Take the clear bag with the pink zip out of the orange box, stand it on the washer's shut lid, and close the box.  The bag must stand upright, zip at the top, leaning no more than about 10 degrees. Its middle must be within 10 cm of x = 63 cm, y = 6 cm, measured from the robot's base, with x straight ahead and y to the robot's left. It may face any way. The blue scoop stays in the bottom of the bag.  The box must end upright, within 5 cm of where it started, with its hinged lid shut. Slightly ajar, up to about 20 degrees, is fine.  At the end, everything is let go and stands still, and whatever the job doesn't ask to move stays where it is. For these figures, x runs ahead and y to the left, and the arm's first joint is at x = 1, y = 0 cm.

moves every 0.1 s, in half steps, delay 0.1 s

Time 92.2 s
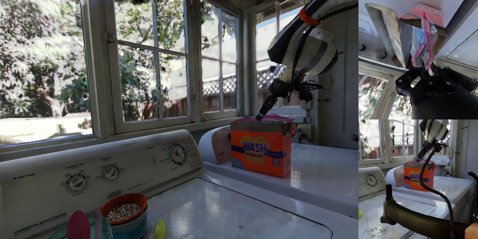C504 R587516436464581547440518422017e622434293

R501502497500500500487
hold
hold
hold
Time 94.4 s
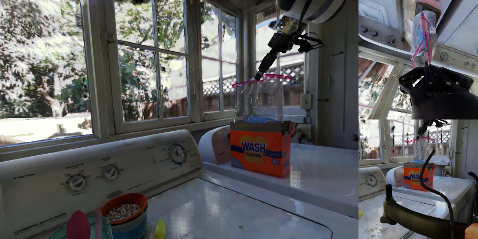C504 R586472436461579547441518421002e627429286

R506404500494506495498
R508440504496506495498
R511474507496506493498
R511492507496506493498
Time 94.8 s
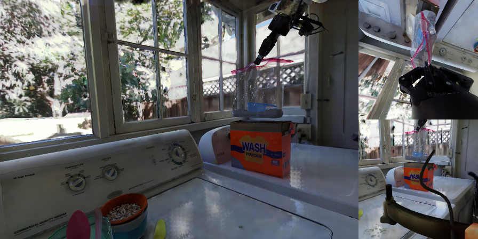C504 R585458435460579547441517421002e627429287

R511494507496506493498
R511490507496506495498
R508484506497506497498
R504484505
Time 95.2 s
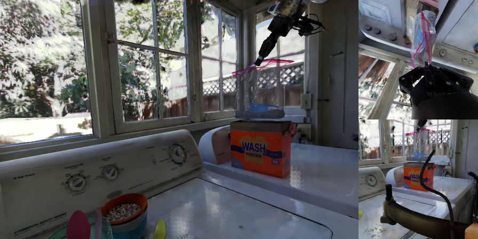C504 R586459435462580546441517421002e627429288

R501488502
R498494501
hold
hold
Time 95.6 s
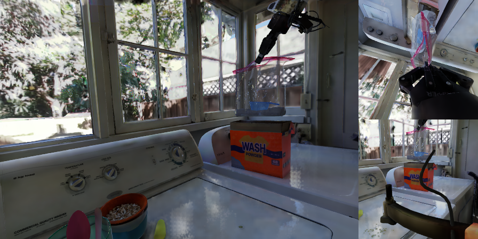C504 R587457436463581546439517422002e627430289

hold
hold
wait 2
R479498475500496500498
R460498454500492500498
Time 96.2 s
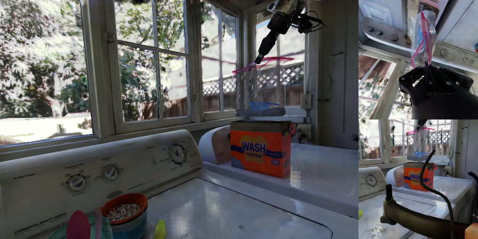C504 R587458436464581546440517422002e626430289

R443498434500488500498
R436498418501486502498
R437496409501486502498
R441498407503486503498
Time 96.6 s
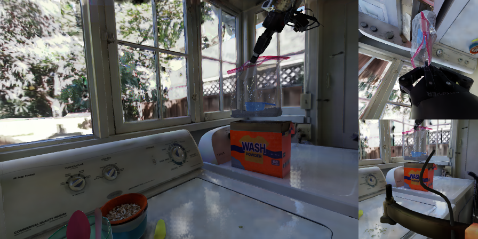C504 R578458429462582543444517419002e626428285

R443500405503486503498
R442504403503486503498
R444506404503486503498
R444510404503486503498
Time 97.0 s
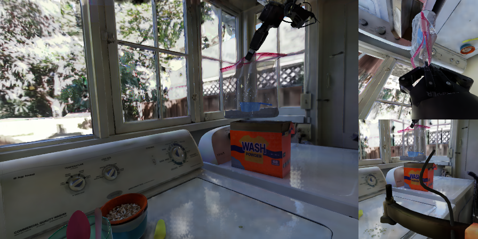C504 R569457418459582540450517415002e627424278

R444512402503486503498
R446512404505486503498
R448514403505486503498
R450516403504486501498
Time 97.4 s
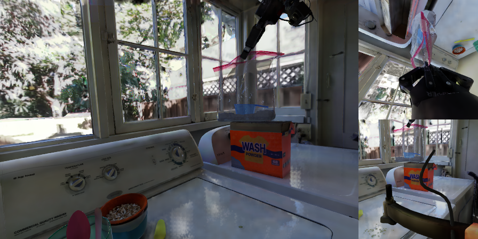C504 R560459406456582537457516411002e630421271

R452518402504486501498
R453522404505488503498
R455526403505488503498
R457528405505488503498
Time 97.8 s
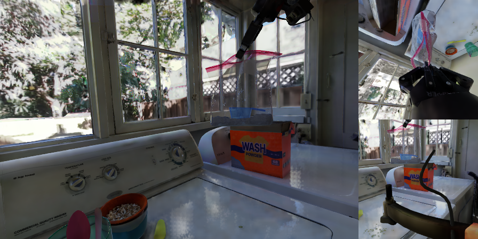C504 R552461394453582533463516408002e632420264

R459534404505486503498
R461538405505486503498
R462540407507486502498
R465546410507486502498
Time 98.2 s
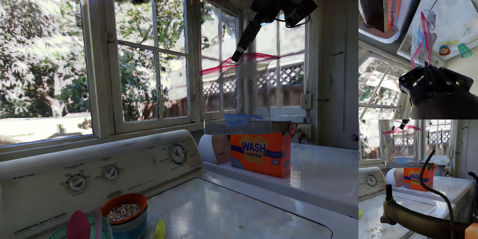C504 R545467382451582529469515406002e635418259

R468552412507484502498
R471556415507484502498
R472562419507482502498
R475566422506482505498
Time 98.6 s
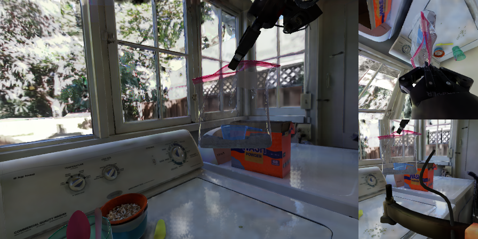C504 R539475372450583526475516404002e637418255

R476568426506484506498
R479574433506484506498
R483578438506484506498
R486578444506484506498
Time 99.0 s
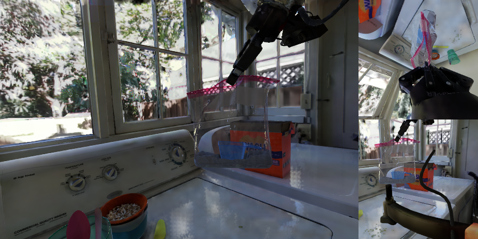C504 R535486363448583523482516403002e638418254

R489582453506484505498
R492584461506484505498
R495582470506484505498
R496562480506488505498
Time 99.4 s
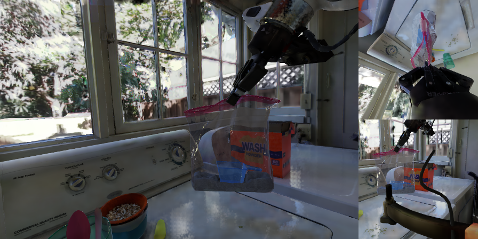C504 R533499356446582518490515402002e637418254

R499554490506490505498
R498544494506492505498
R498540494506494505498
R499538496506494505498
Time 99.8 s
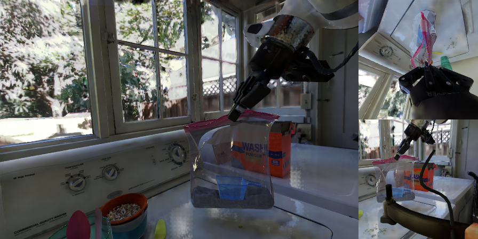C504 R532508355445582515494515401002e635418256

R499532496508494504498
R501526496508496504498
R501522496505496503498
R501520496505496503498
